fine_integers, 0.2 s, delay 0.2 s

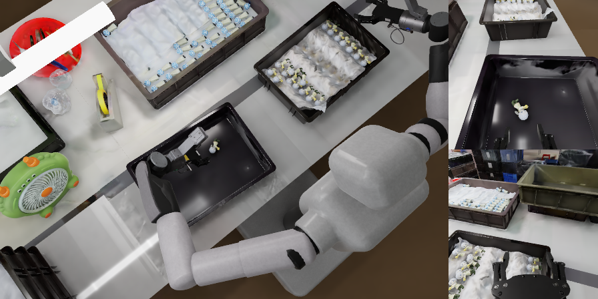R 439 -520 267, 88 22 -42, 24 -97 1, 70. L 426 213 84, -2 -64 -77, -100 3 0, 53. Camera 105 368 1387, 21 -16 -96, -62 -78 0
43939,-51986,26659,-25290,-3175,-16096,7040,42578,21327,8417,17851,-18423,6547,5294

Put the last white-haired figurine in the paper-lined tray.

43939,-51989,26671,-25284,-3180,-16094,7040,42489,20666,6989,17851,-18428,6530,5440
